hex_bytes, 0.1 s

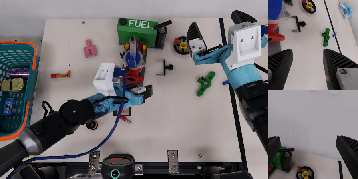R 205 416 303, -19 17 97, 96 -15 22, 93. L 18 558 169, 67 58 47, 73 -62 -28, 52. Camera 709, -1 96 28, 100 1 0

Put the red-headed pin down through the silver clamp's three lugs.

7D781A75E7D67AD88400F7CA82E81A7D379A76B701
